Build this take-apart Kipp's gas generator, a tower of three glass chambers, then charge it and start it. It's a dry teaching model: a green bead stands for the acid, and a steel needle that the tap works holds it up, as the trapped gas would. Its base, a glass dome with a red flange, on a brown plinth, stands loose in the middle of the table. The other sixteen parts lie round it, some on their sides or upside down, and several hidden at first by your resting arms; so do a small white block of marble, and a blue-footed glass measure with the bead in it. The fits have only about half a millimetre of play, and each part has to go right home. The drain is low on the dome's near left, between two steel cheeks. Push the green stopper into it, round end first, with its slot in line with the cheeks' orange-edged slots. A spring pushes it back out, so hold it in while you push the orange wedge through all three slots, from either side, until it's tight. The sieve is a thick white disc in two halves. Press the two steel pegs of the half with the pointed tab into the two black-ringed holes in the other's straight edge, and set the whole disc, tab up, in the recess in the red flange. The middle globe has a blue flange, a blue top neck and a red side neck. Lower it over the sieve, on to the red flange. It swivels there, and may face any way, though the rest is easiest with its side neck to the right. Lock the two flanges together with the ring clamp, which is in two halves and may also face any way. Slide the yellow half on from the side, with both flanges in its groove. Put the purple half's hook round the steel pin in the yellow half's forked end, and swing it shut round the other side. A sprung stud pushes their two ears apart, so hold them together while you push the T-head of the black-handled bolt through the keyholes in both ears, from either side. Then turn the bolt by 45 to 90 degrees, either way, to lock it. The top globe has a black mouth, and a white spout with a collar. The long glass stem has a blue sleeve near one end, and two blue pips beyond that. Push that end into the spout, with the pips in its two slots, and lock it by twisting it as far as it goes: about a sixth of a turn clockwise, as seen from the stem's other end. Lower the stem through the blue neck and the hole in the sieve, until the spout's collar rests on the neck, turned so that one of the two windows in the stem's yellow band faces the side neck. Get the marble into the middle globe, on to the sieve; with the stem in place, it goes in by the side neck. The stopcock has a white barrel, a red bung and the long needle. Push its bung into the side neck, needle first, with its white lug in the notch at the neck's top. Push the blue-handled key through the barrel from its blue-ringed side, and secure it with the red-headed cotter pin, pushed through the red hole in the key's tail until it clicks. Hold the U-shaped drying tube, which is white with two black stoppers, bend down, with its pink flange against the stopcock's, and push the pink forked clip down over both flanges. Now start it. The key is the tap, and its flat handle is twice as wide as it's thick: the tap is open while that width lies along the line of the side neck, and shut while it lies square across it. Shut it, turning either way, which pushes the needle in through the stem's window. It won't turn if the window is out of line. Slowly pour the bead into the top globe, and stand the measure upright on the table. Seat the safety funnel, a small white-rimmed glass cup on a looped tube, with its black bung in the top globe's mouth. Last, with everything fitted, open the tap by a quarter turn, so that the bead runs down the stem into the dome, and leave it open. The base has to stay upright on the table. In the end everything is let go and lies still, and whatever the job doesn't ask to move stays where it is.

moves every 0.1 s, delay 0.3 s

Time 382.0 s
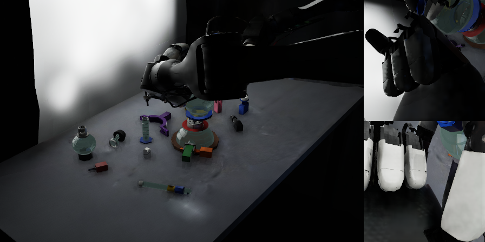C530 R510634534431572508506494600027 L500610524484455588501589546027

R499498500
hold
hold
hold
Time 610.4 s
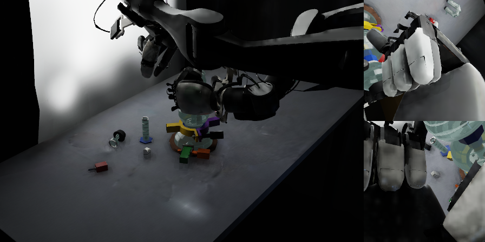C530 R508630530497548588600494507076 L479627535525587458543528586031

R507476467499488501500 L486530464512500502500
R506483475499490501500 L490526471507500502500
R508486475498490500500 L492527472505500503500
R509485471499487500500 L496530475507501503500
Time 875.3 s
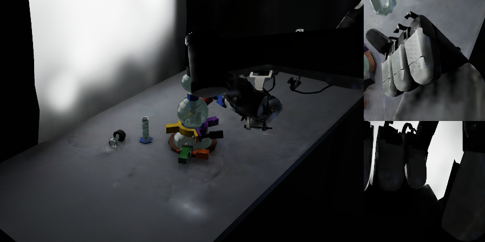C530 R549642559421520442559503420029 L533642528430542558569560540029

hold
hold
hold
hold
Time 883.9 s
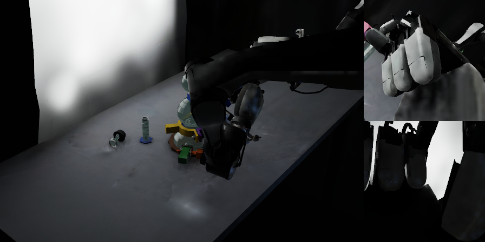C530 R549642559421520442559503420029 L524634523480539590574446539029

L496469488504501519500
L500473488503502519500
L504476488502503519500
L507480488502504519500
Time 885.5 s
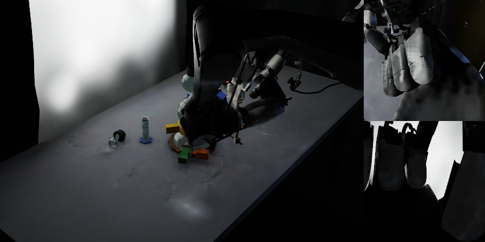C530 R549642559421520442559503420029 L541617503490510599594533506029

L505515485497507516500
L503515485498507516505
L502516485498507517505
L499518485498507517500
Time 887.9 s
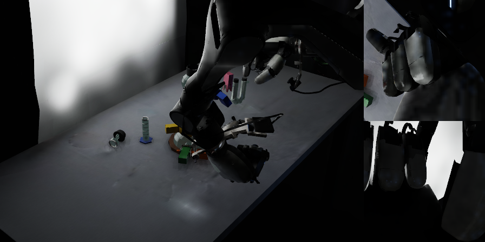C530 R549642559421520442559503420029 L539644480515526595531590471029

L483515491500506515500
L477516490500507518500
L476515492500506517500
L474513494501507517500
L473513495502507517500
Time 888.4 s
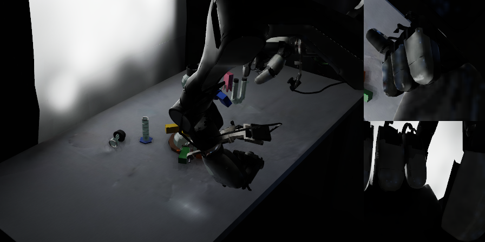C530 R549642559421520442559503420029 L535649476519529594514594468029

L471511497503506517500
L471510497503507517500
L470509498503507517500
L470508500503507516500
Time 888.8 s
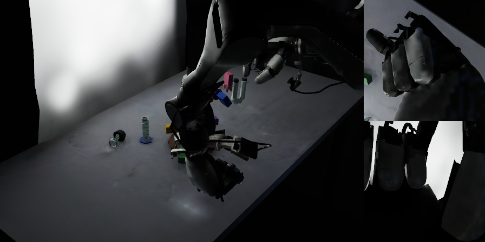C530 R549642559421520442559503420029 L525655474522532592488595470029

L471506502504508516500
L470505503504509516500
L471504505505509515500
L471503507505509515500
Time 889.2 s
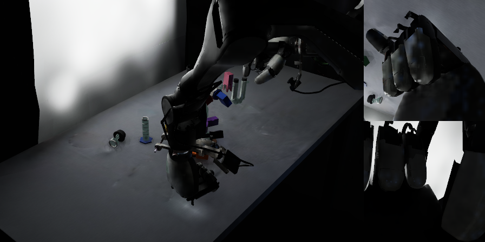C530 R549642559421520442559503420029 L514658473526534590463590476029

L472502508505509515505
L473501509505510514505
L474501511506511513500
L474500512506511513500
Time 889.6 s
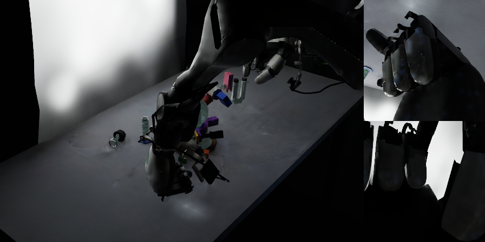C530 R549642559421520442559503420030 L503660474531536588441580488030

L475500512506512513500
L476500513506513512500
L477500514506513511500
L478501514506513511500
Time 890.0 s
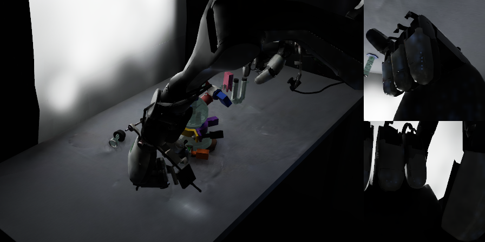C530 R549642559421520442559503420030 L493660478539536585427568505030

L479502514506514510500
L481503513505515509500
L481505513505516509500
L482506513505516509500
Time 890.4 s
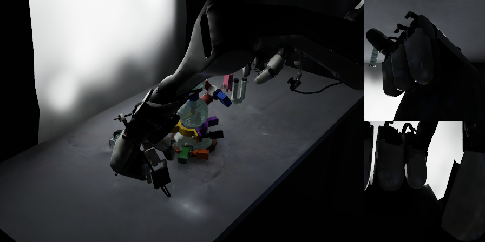C530 R549642559421520442559503420030 L485660483550536579420555525030

L482509513504516508500
L482511512503516507500
L480514511502517506500
L478517511502517506500
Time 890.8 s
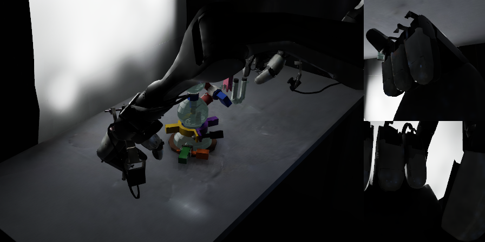C530 R549642559421520442559503420030 L478661487562539567423542547030

L473518514502515507500
L472517515503512507500
L477514514503508506500
L481510512503505505500
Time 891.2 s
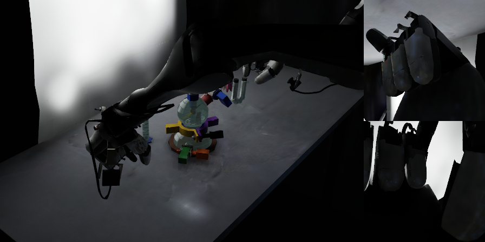C530 R549642559421520442559503420030 L470667490573545552432535565030

L485508510502504504500
L487506509502503503500
L489505508502502502500
L491504506502502502500
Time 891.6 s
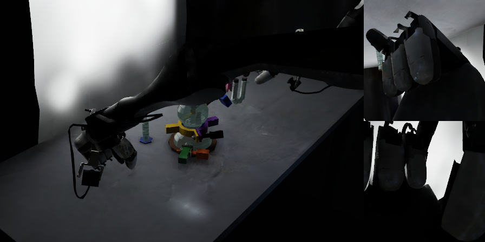C530 R549642559421520442559503420030 L463671494574548547436528572030

L492503505502501502500
L492503505501501502500
L492503504501501502500
L493503505501501502500
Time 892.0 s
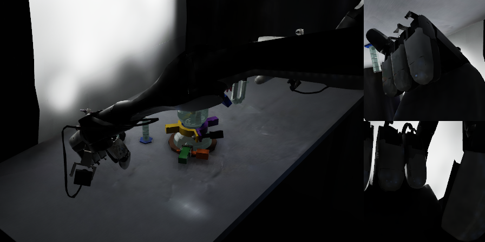C530 R549642559421520442559503420030 L459672497574549547437524574030

L496503503
L498502502
hold
hold
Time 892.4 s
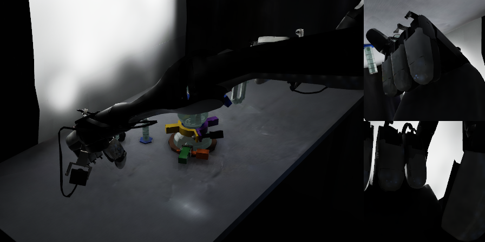C530 R549642559421520442559503420030 L457673497573550546438522575030

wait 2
L502499508502501501500
L505498517503501502500
L510497528504500502500
L515497535505501502500
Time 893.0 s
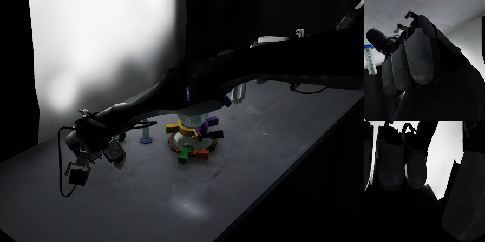C530 R549642559421520442559503420030 L456673498573551546438521576030

L517496536505501502500
L517496536505501501500
L518495536505501501500
L516495534505501502500
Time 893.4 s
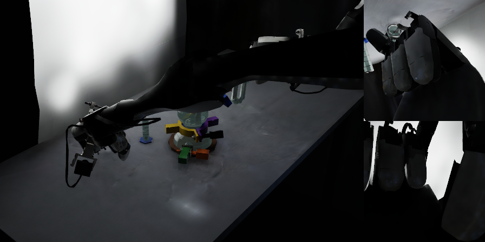C530 R549642559421520442559503420030 L459671509571552548438513577030

L518496533504501502500
L518498531503501501500
L517498528503501500500
L512500518
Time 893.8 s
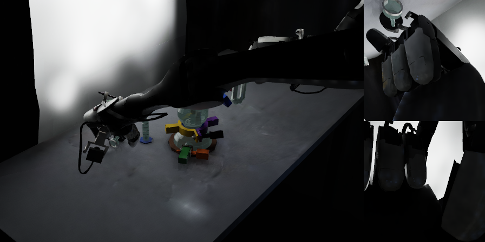C530 R549642559421520442559503420030 L464669522569551551438506578030

L510502513
L510503512501500501500
L509502511
L511502510
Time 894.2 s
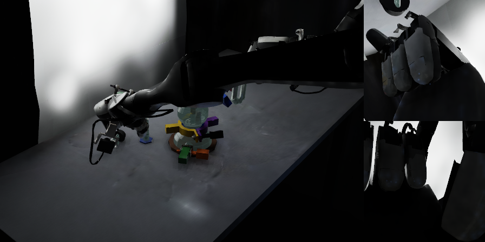C530 R549642559421520442559503420030 L469669530569550552439503579030

L509502508
L507503506
L507504505
L507505504
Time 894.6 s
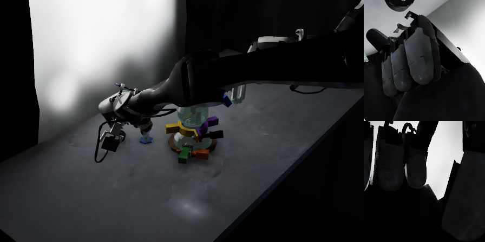C530 R549642559421520442559503420030 L471670533569550553438502579030

L508506504
L507505503
L505503502500501499468
L503502500500501500468
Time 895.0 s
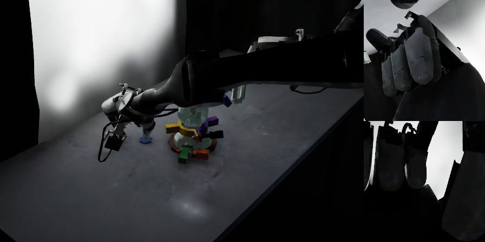C530 R549642559421520442559503420030 L472670535568550553438501579030

L501501499500500500481
L502502499499500500486
L501502499499500500486
L501501500500500500486
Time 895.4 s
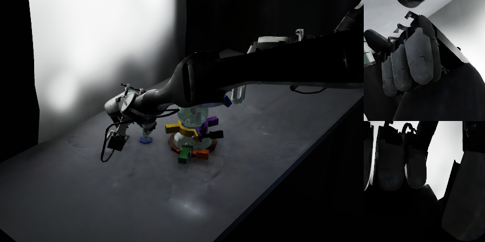C530 R549642559421520442559503420030 L473671536569550553439501579017

hold
hold
hold
hold
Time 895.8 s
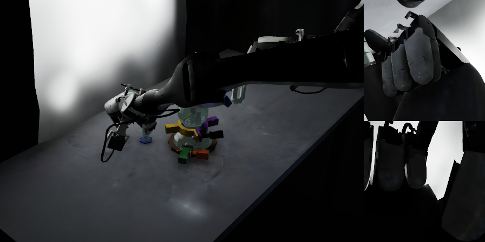C530 R549642559421520442559503420030 L474671536569550553438501579017

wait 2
R502501501503499499500 L499494500
R505503502507498497500 L498488500
R508504504512496495500 L493475503498499505490
R510503506515495494500 L488464506497499510490
R510501507516495493500 L491454509497499510490
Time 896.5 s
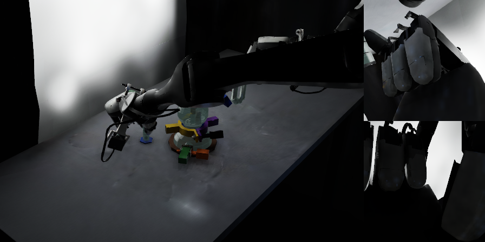C530 R550643559422524442561505421030 L474671535569551551439502579017

R509500507515495493500 L495453508496499511490
R505498504508497496500 L499469505498499506490
R504497504509496497500 L506470502498500505490
R505499506512493494500 L510467497494500508490
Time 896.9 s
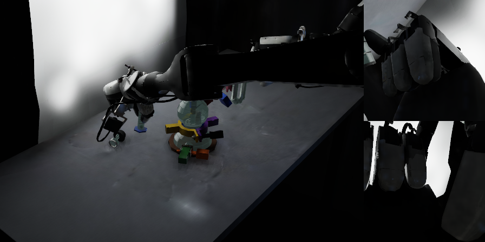C530 R554645562430544444568515428030 L471658537560565547439500579017

R503499504508495496500 L509472499497500505490
R502497506507496496500 L514470499499500505490
R503498508508494494500 L517471492495500508490
R503497509508494494500 L520469490494500508490
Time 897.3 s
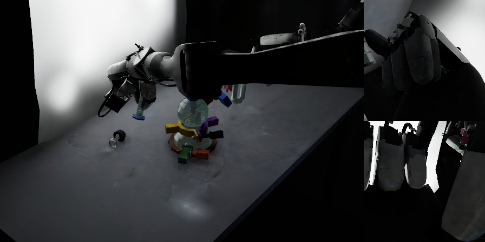C530 R556645563437555445573519435030 L473647537554572542440499580017

R503497510506493493500 L522467491496500509490
R502496510504492492500 L523467488496499511490
R501496510504494493500 L520475489497499508490
R501495509500495492500 L519476489499498510490
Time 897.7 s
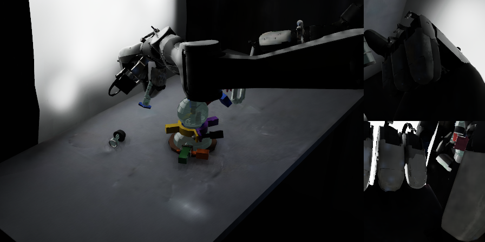C530 R557645564448566445581517444030 L479638533544583535440498580017

R502495507495494489500 L517475487499497514490
R502493508492496489500 L518477488500497516490
R502492509491499490500 L518480492502498516490
R502492506489500491500 L516485496502499516490
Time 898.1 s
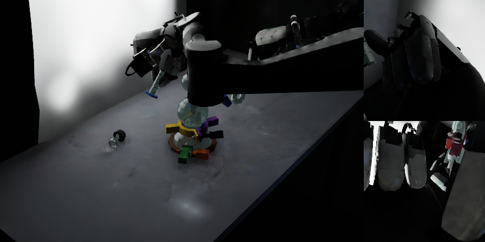C530 R559645566464571440588505453030 L485629527527591533438491578017

R501491502488500492500 L514489498503500515490
R500489500486501492500 L513494501502501515490
R499488497485501491500 L513497503500502515490
R498486498485502490500 L513500505498502515490
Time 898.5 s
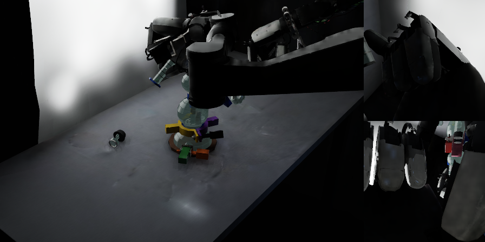C530 R561642568474566430588486454030 L489621526503593537440472575017

R497484497486503490500 L512502505496501516490
R495482496486504491500 L512504505495500516490
R493480495486504491500 L512504505494500515490
R487477493486504490500 L512504505494501515490
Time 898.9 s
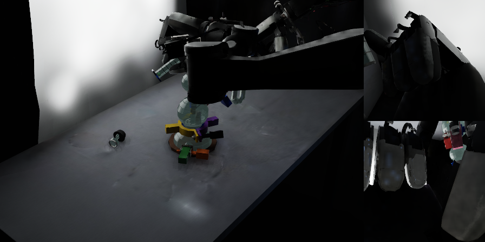C530 R561637566479552417582464456030 L491619526481592536449460576017

R483475491486503490500 L511504506494501515490
R475475487488502492500 L508505504496500508490
R470476485491501493500 L504505503
R475481487494499495500
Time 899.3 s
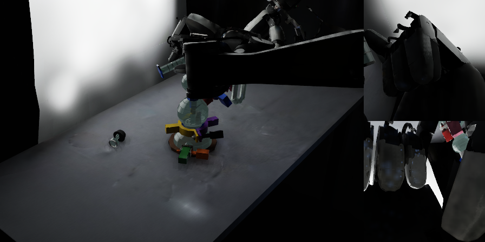C530 R559630563479537410573444460030 L495619527460587528459456580017

R473485484497498496500 L497498501
R470487482498498497500 L498498501
R469489482500497498500 L498498501
R478492486500497499500 L498498500
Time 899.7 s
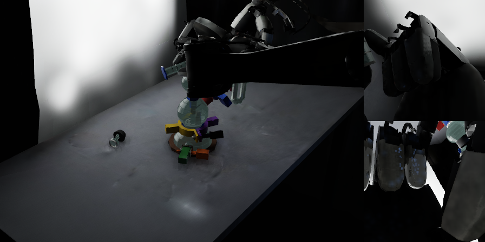C530 R549622558480529406567434465030 L497621528459587527460457581017

R482496488501496500500
R484498489501497500500
R484499490
R486499490501498501500
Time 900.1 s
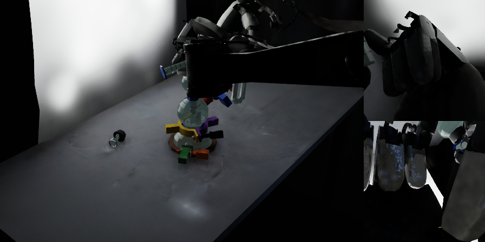C530 R540619553485529406567433468030 L497621528459587527460456581017

R488499491
R490499494501498500500
R492499496
R492499496
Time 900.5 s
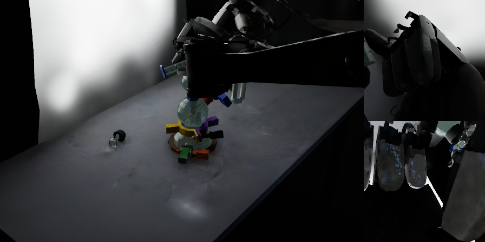C530 R536619550486530406567433469030 L497621528459587527460456580017

R492500495501499501500
R493500496
R495500497
R497499499
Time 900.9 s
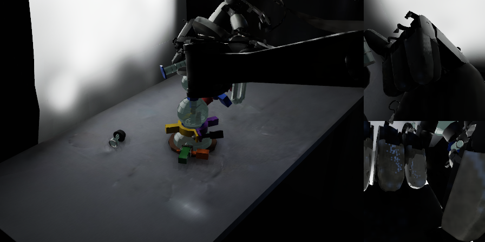C530 R533619548488531406568433469030 L497621528459587527460456580017

hold
hold
hold
L501502500501498500490
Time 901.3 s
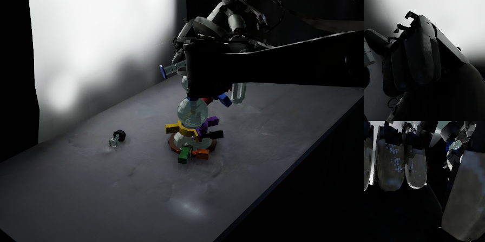C530 R532619547488532406568434469030 L497621528459587527460456580017

L501504500502496500490
L502501501501497502490
L504497502499500504490
L503497501497501507490
L502500500496500508490
L502503500495499508490
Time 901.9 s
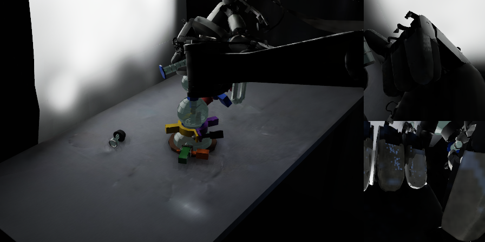C530 R532619547488532406568434469030 L496620528455585527459454578017

L503502501495500509490
L503502501496500509490
L503503501496500508490
L502503500496500506490
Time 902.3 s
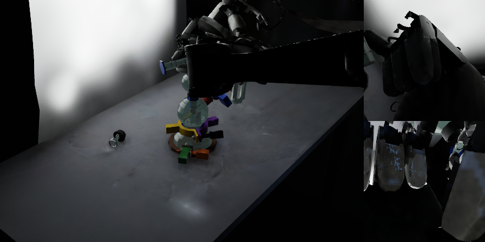C530 R532619547488532406568434469030 L496618528444580522465453581017

L502502501497500505490
L502501500497500505490
L502502501497500505490
L502502501497500504490
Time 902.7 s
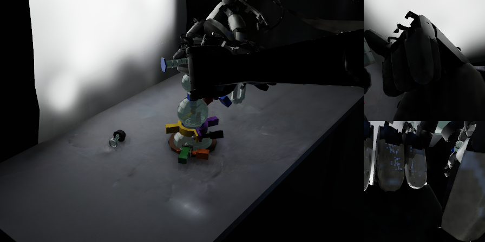C530 R532619547488532406568434469030 L497618528436575519469453583017

L502502500498500504490
L502500500498500505490
L502501500497500505490
L502502501497500504490
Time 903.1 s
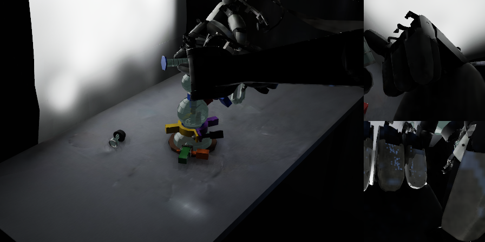C530 R532619547488532406568434469030 L497617528431571517473454584017

L501502500498500504490
L501501500498500505490
L501501500497499505490
L502502500497500504490
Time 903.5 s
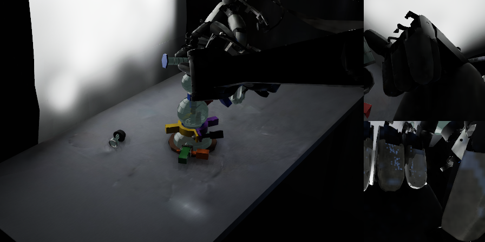C530 R532619547488532406568434469030 L498617528427566515476454586017

L502501501498500504490
L502501500498500504490
L501502501498500504490
L501502500498500503490
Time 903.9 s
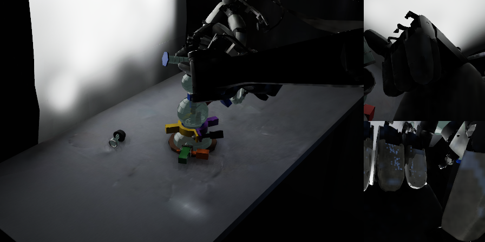C530 R532619547488532406568434469030 L498616528422561513479455587017

L501502500
hold
hold
hold
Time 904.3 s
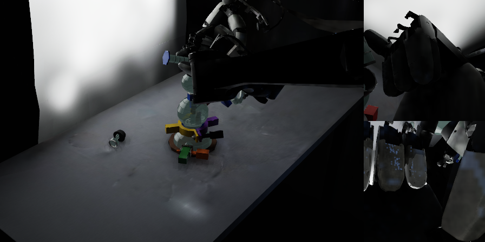C530 R532619547488532406568434469030 L498617528420558511480456588017

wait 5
L499500500502500496490
L499500499504500493490
L499499499505500488490
L499497499507500484490
L498496500508500483490
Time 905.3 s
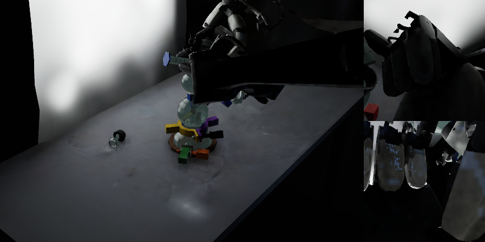C530 R532619547488532406568434469030 L498618528423562512478456587017

L497494499509500484490
L497494499508500484490
L496494498507500484490
L494492499506500484490
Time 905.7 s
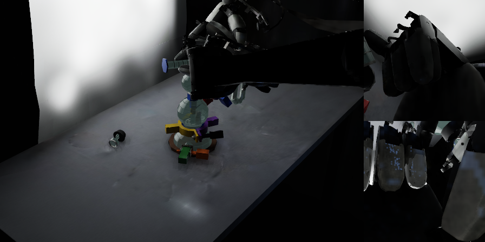C530 R532619547488532406568434469030 L498619528439577518467455583017

L492491498505499484490
L489488498502498484490
L487487497499497484490
L487488499499498484490
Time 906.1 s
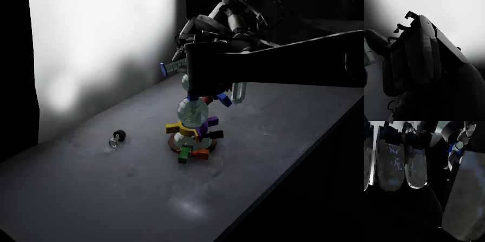C530 R532619547488532406568434469030 L496619528460589523455459579017

L487491500500499484490
L486496500500499483490
L487500500501500483490
L487504502502500483490
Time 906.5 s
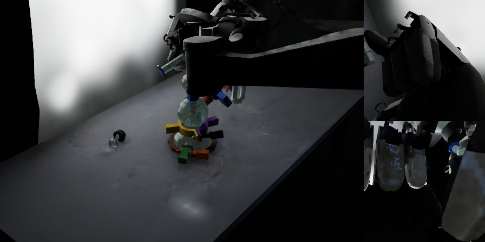C530 R532619547488532406568434469030 L494618527483597518446475580017

L488507502503500482490
L487510503504500482490
L486512504505500483490
L485516505506499483490
